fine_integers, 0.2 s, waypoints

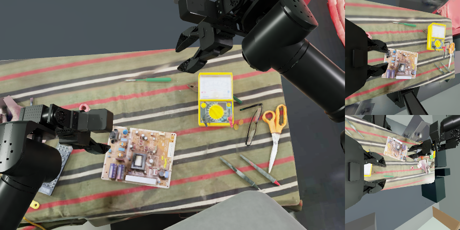R 525 -47 199, 3 55 -83, 100 -8 -2, 44. L 378 174 74, -6 -39 -92, -98 18 -1, 36. Camera 173 28 994, 25 -4 -97, -16 -99 0
52479,-4734,19852,-19674,-18086,-5771,4426,37796,17417,7373,17992,-21647,3785,3596

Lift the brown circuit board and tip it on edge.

52203,-5688,22554,-19461,-18149,-6048,4642,32246,14184,7358,17533,-22419,3256,3112
